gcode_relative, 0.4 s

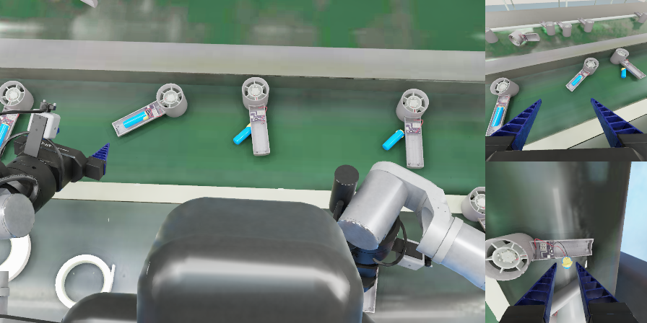R 211 -212 36, -20 -10 -97, -98 8 20, 39. L 440 301 98, 77 -25 -58, -28 -96 5, 103. Camera 7 -23 1143, 36 2 -93, 5 -100 0

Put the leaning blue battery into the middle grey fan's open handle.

T1 G91 G1 X-0.7 Y-0.2 Z-5.5 A0.0 B-0.1 C-0.1 S0.0
